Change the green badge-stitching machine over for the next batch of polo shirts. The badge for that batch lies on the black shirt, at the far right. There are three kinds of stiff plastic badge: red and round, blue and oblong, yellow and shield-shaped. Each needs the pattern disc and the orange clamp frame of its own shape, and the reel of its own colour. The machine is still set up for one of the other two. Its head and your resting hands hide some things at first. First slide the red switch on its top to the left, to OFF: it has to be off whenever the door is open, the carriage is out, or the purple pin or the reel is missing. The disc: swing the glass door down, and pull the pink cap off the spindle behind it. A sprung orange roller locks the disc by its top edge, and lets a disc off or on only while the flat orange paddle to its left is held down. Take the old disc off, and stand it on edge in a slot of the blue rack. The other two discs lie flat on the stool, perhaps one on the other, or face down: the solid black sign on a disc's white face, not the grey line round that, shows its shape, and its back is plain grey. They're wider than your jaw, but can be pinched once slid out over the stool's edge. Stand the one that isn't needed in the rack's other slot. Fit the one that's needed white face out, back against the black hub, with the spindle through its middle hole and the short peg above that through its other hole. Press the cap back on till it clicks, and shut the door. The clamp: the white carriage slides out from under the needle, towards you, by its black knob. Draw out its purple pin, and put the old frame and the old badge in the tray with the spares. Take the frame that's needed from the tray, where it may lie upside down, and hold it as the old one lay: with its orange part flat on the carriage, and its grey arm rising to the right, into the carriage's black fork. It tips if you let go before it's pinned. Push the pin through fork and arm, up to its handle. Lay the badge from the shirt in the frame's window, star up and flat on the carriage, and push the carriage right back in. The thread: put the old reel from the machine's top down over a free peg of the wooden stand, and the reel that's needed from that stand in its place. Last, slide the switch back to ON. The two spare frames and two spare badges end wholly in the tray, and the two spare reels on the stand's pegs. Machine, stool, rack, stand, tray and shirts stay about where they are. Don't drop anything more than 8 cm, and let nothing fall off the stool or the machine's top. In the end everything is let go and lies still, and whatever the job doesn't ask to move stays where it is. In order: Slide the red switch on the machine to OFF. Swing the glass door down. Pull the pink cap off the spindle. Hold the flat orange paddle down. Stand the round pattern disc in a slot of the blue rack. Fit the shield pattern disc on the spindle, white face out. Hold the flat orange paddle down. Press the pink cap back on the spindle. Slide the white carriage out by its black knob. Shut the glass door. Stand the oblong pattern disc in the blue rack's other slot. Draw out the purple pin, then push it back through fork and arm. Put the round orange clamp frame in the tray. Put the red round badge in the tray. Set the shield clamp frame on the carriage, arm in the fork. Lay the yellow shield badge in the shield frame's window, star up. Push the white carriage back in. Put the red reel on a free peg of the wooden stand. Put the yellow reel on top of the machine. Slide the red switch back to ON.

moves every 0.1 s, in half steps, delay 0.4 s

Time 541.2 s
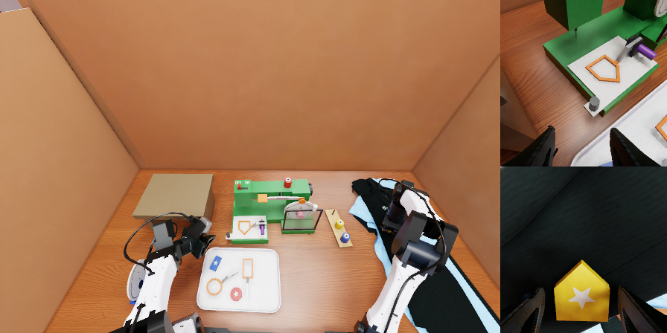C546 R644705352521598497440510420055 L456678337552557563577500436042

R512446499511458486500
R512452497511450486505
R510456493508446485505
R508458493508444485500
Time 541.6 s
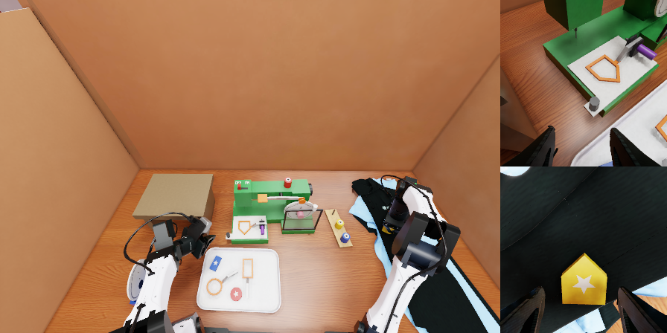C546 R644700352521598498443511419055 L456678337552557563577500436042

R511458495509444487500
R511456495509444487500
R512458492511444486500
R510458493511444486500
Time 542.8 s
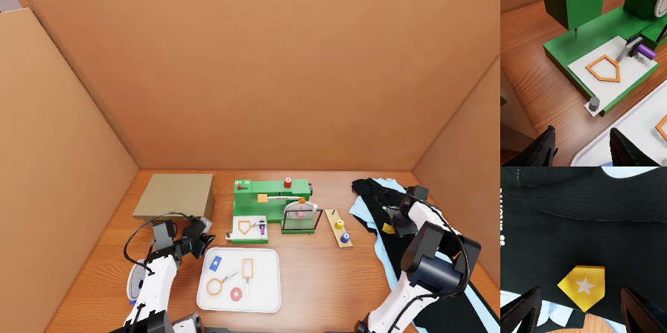C546 R646697352528592526516522404059 L456678337552557563577500436042

R504456499514440485500
R504456501514440485500
R502454501514440485500
R503456503516440485500
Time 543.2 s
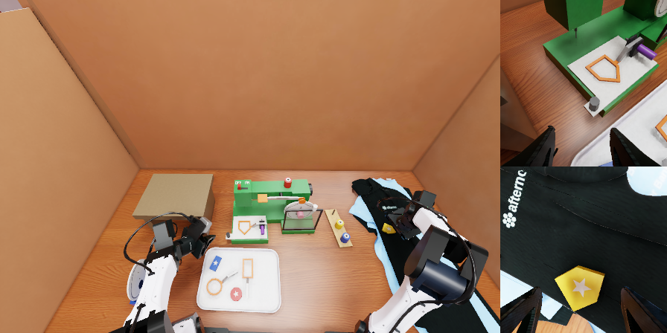C546 R647696351525591534542522412059 L456678337552557563577500436042

R504458505516440483500
R507454508518440482500
R510450512520440482500
R512450511520440482500
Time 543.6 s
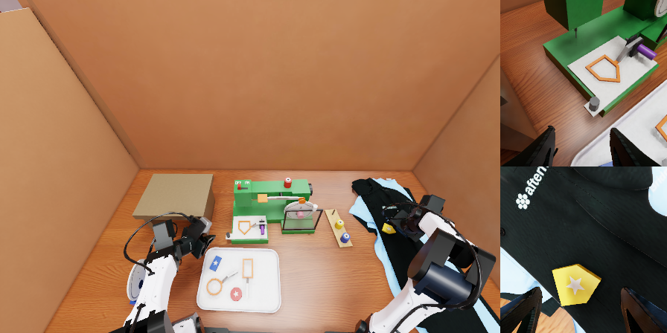C546 R647696350518589542564521426059 L456678337552557563577500436042

R512452511520440482500
R512452511518438482500
R512456513518438484500
R512462513518440484500
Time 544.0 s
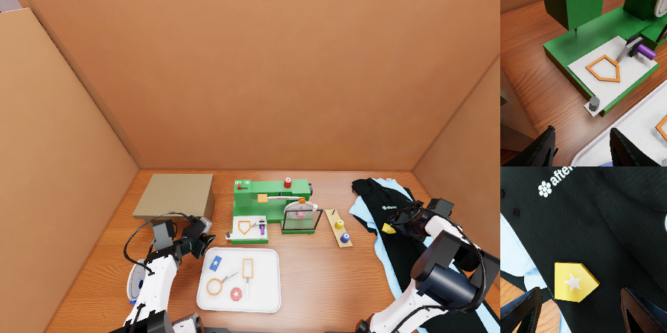C546 R648695350511587548582519447059 L456678337552557563577500436042

R510468512520440484500
R509466510520440484500
R511466509520440484500
R514464511522440483500
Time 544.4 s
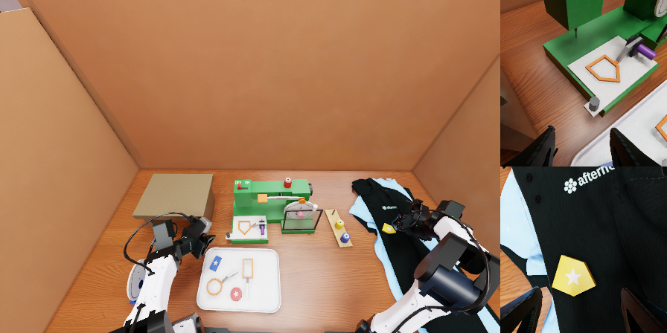C546 R648693349501585552594516471059 L456678337552557563577500436042

R514464511522440483500
R514466511522440483500
R514466511523442481500
R515466510523442481500
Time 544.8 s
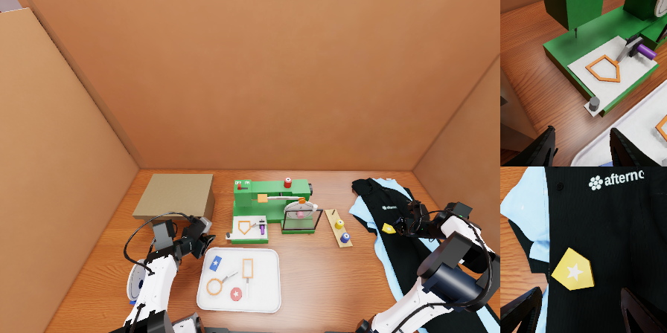C546 R648692349490584553599513498059 L456678337552557563577500436042

R515466508524442483500
R517468508524442483500
R517470508526444482500
R517470508526444482500
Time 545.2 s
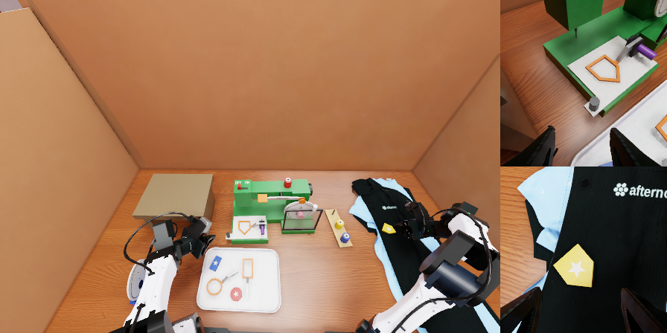C546 R648692348479584550596508526059 L456678337552557563577500436042

R516470506525444484500
R516472506524446483500
R521476506526448482500
R512484511523456485500
